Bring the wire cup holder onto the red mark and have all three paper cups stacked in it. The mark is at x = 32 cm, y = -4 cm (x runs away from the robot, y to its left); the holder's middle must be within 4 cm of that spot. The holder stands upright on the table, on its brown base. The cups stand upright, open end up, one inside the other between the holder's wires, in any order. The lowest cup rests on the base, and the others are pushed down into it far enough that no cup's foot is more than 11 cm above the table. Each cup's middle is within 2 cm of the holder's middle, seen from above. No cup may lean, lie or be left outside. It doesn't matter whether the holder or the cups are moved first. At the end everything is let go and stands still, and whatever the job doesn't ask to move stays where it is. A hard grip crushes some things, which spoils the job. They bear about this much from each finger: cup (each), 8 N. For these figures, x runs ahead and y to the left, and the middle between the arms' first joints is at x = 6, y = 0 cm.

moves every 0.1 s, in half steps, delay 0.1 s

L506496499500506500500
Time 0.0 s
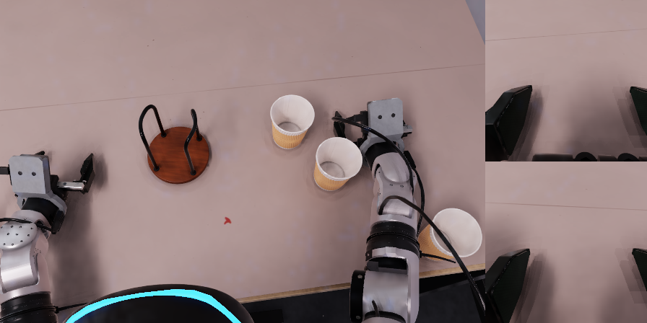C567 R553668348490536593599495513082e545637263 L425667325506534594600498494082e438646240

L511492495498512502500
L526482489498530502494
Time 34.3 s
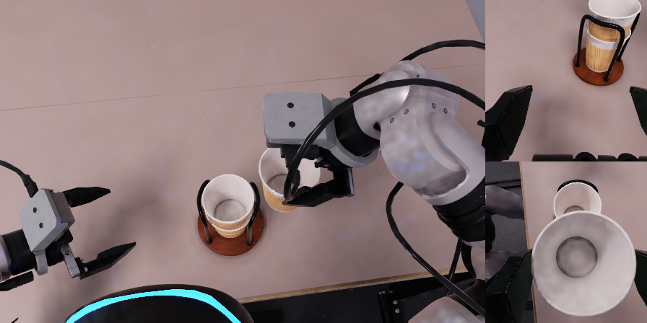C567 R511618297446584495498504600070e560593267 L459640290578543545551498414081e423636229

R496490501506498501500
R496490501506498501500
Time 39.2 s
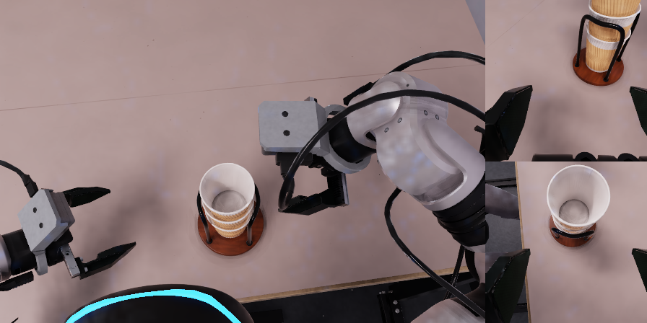C567 R510621297446584497497501600081e561593266 L459640290578543545551498414081e423636229

hold
hold
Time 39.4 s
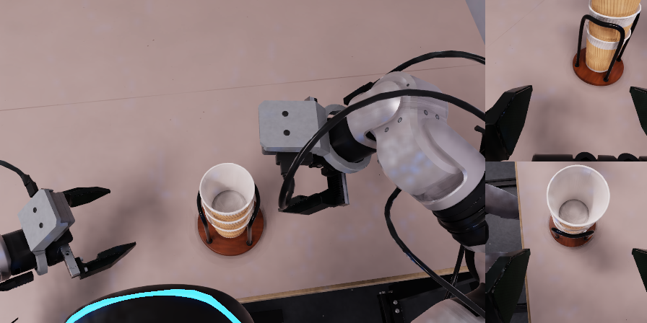C567 R510621297446584497497501600081e561593266 L459640290578543545551498414081e423636229

hold
hold
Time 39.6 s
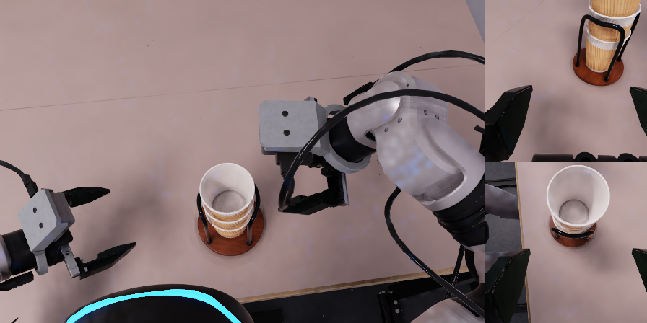C567 R510621297446584497497501600081e561593266 L459640290578543545551498414081e423636229

hold
hold
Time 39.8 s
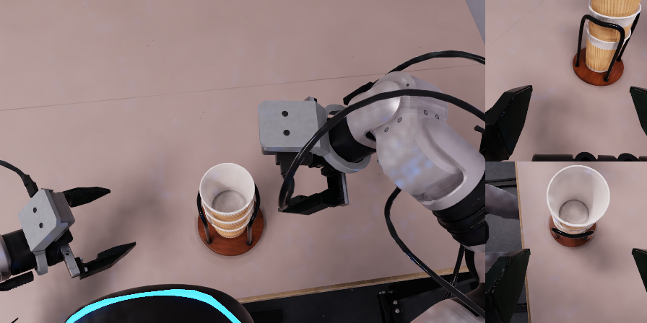C567 R510621297446584497497501600081e561593266 L459640290578543545551498414081e423636229

done
